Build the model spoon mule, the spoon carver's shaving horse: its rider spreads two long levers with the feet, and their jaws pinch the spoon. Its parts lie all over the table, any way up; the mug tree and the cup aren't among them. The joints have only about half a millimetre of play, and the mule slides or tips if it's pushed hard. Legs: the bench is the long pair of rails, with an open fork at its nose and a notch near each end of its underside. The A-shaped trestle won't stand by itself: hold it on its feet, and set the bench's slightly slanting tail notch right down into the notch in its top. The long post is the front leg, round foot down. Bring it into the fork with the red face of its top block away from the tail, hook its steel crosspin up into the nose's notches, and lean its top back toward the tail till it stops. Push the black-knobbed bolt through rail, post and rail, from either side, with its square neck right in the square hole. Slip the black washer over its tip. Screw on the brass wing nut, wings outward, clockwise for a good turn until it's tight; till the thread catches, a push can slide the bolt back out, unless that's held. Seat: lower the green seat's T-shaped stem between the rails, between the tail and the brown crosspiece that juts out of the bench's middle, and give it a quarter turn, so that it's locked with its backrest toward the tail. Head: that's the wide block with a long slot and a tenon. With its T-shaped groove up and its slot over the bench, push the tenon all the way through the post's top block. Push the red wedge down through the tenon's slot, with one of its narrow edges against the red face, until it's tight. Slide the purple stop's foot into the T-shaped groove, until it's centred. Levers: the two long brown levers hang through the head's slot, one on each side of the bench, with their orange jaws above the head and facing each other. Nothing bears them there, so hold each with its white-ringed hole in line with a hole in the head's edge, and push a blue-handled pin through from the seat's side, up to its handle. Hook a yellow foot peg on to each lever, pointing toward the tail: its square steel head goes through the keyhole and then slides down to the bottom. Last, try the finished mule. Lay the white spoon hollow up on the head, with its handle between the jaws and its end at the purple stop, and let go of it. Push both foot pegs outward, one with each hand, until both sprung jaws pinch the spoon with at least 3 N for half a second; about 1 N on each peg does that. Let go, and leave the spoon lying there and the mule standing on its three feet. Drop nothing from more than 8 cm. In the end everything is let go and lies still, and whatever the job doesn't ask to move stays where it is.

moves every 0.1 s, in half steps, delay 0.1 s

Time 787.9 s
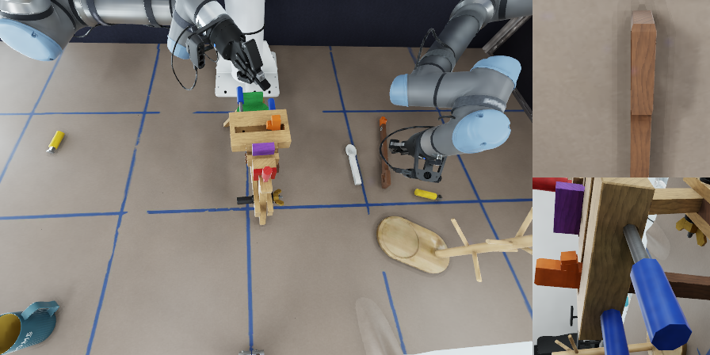C565 R509601357565530430480595522000 L619655346512591540402504521026

L490570472473496514500
L490552480481498512500
L494534487488498508500
L496520493493498504500
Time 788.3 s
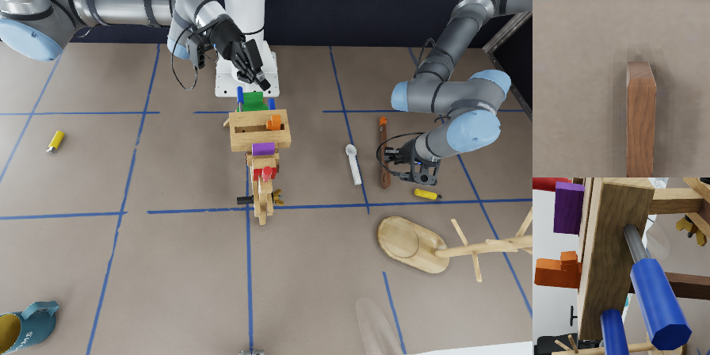C565 R509601357565530430480595522000 L618664342506596529402500519026

L499510496
L499504498
hold
hold
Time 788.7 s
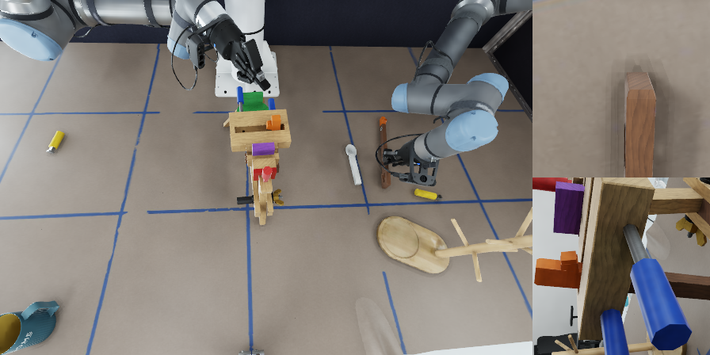C565 R509601357565530430480595522000 L618665342505596527402500519026

hold
L501508502500500500505
L501514504500502500505
L500522508500502500505
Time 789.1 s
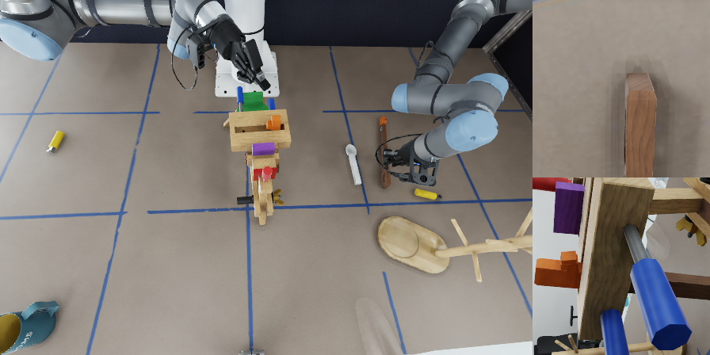C565 R509601357565530430480595522000 L618666342505596527402500519026

L501528510500502500505
L502534512
L502538512
L501534510
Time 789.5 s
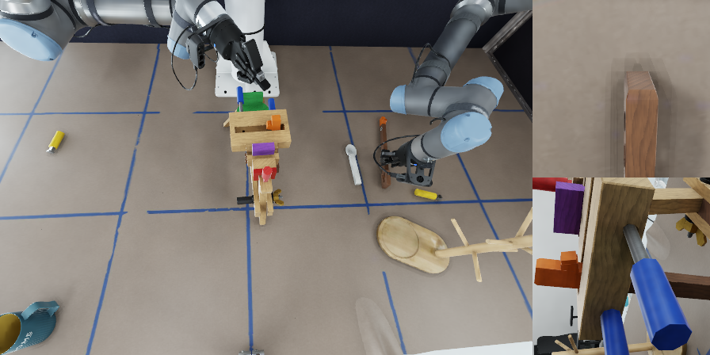C565 R509601357565530430480595522000 L618669343505596527402500519032

L500528508
L502522508
L502518506
L501512504
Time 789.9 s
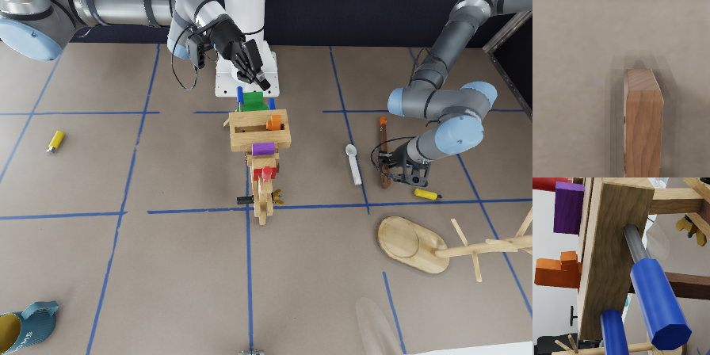C565 R509601357565530430480595522000 L618672344505596527402500520032

L501508502
L501504502500500500468
L500502500500500500468
L500500500500500500468
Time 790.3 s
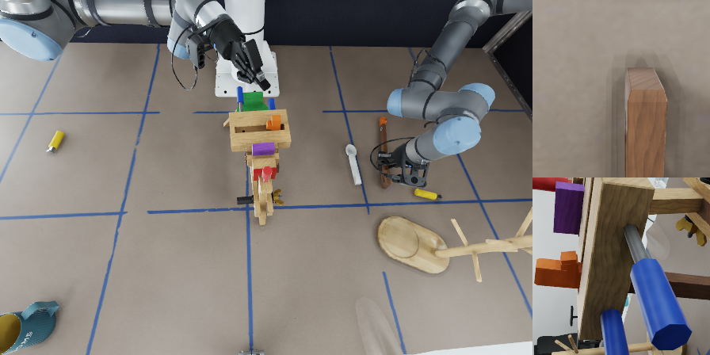C565 R509601357565530430480595522000 L618674344505596527402500520032

hold
L500498500500500500477
L500498500500500500486
L500498500500500500486
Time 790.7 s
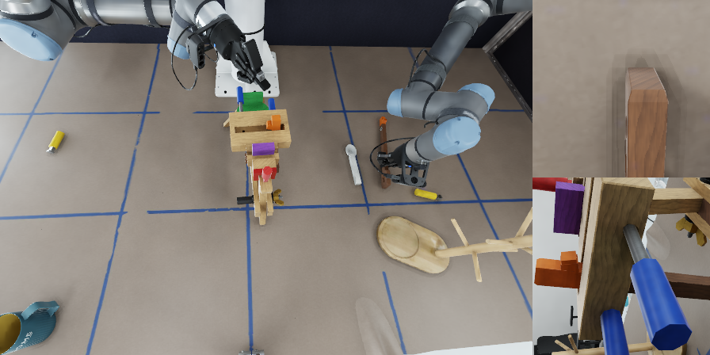C565 R509601357565530430480595522000 L618674344505596527402500520015

L500498500500500500486
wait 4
L499494498
L499488498
L499478498
L501470498
L501464498
L501460496
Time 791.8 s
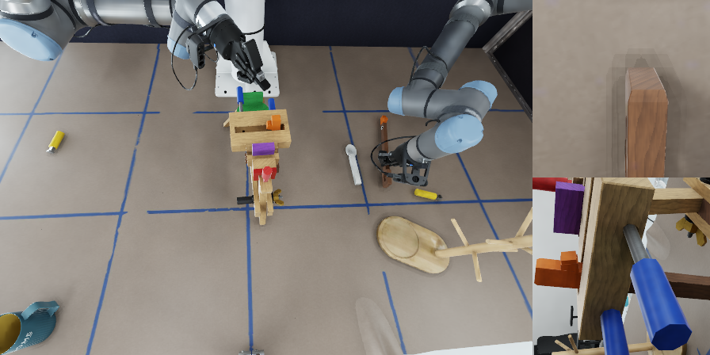C565 R509601357565530430480595522000 L618671344505596527402500520015

L501460496
L499462496
L499466498
L499472498
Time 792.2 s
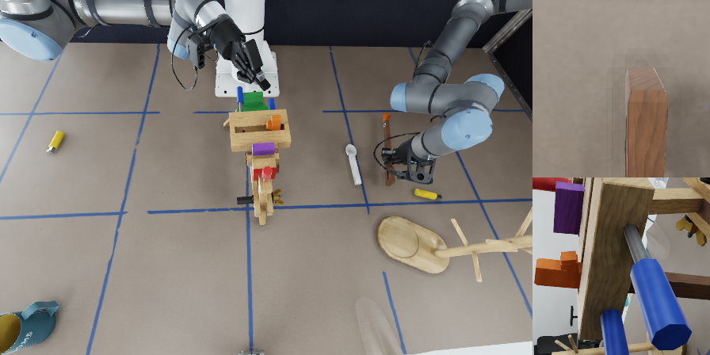C565 R509601357565530430480595522000 L618667344505596527402500520015

L501480498
L501486498
L502492499
L500496500
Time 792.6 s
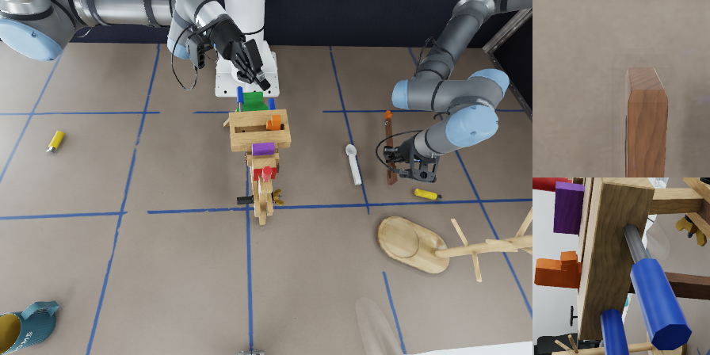C565 R509601357565530430480595522000 L618664344505596527402500520015

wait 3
R504480501
R512434498
R518370499
R516310497
